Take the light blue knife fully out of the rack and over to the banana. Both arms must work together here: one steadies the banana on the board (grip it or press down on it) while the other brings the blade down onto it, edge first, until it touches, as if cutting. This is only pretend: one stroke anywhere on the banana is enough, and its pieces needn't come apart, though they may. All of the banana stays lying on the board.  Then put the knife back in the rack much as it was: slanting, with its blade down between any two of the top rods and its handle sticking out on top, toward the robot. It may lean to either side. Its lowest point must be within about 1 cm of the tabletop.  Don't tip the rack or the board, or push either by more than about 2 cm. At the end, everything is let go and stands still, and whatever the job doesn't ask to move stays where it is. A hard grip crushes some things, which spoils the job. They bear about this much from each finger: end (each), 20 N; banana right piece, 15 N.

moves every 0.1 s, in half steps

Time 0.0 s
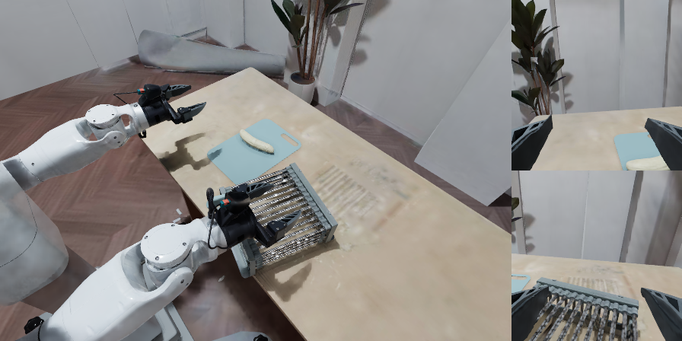C551 R515626329579517558560490421089e402622243 L455624421581504558558504419088e342624332

R492500497506500505500 L503504500500504503500
R483502492510502510500 L507508500498508506500
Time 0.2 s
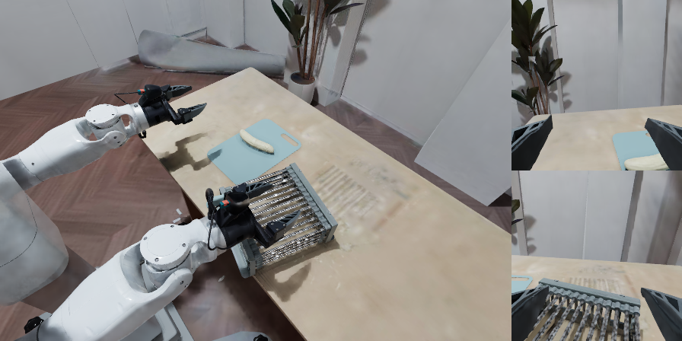C551 R514626329579517559561493421089e400621243 L456625420582505556556504417088e342624333

R471504482517504518500 L512512504497514510492
R461506478525504524500 L514512505500518513492
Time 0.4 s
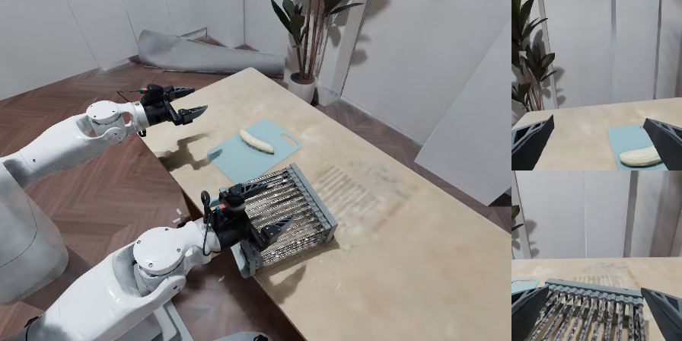C551 R512626328578518559560500420089e398620243 L457627420584509553553504415085e341624335

R455508476529504528493 L517512508501522516488
R451508475531504532493 L517514508498524516492
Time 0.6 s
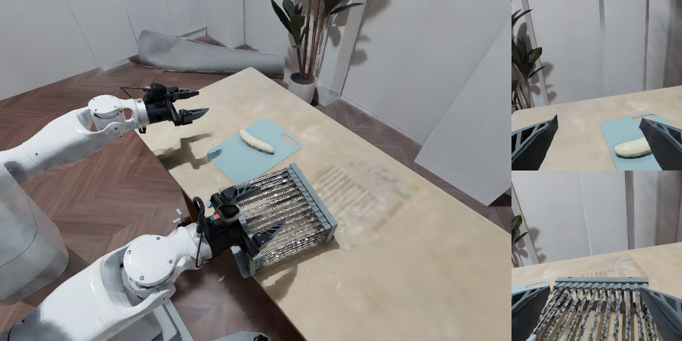C551 R506627326577520561558519421085e390617244 L459629420589515544543506410076e341624341

R450510477533506533493 L517512511499524517488
R451510478531506532500 L518514509499522517492
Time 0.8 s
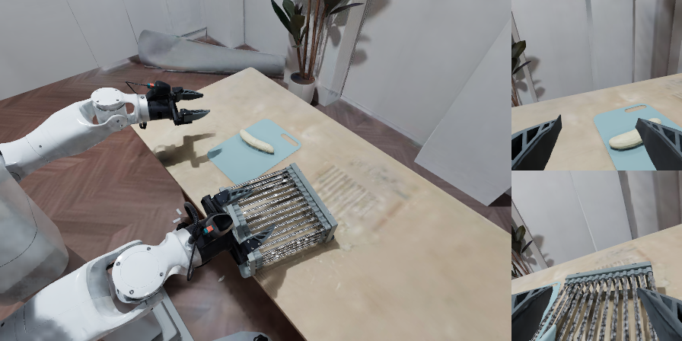C551 R501628324575521562554535423081e383614245 L461632420591522536535507407069e340624348

R451512482531506532495 L520512510501522516488
R452512483533506533500 L521514509501524516492
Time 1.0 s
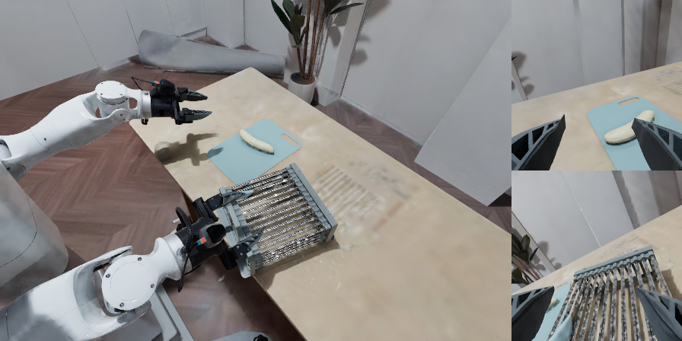C551 R497628323574522563549547426079e379612246 L462633420592526530529508405063e341624352

R451514488533506533494e459464491 L520514510499524517489
R453514489531506532495e467466480 L519512512499524517492
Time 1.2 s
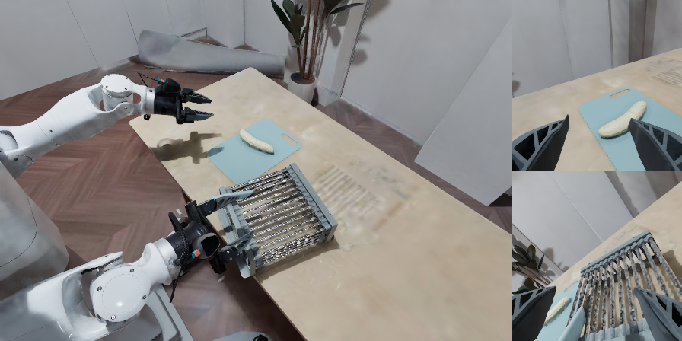C551 R491630322573523565539565434074e373607246 L465636420592533519517508402055e342622361

R450516497531502532494 L519512512501524516488
R453514499531504532500 L519512512499524517492
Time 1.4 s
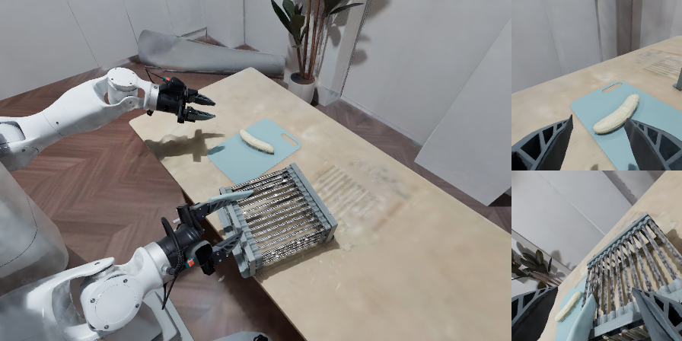C551 R486631322570523567530576442071e370604245 L467639420592539510507508401047e344620367

R454516500531504532495 L519512512499524517489
R454516505533504533500e484472475 L521508516501522516492
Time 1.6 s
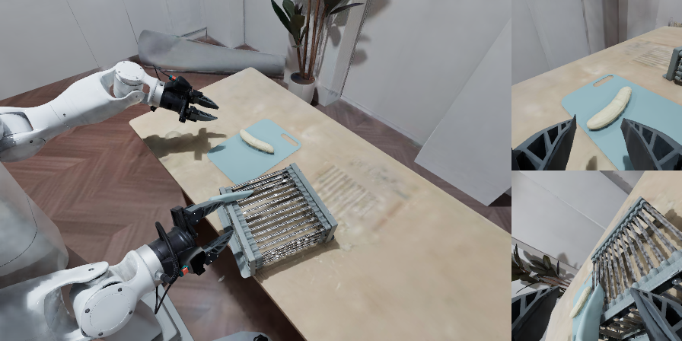C551 R482632322569522569520586452068e367601246 L469641420589545501498507400040e346618374

R455518509532504534494e492476464 L521510516501522516488
R452520513530502533500 L521508516501524516492
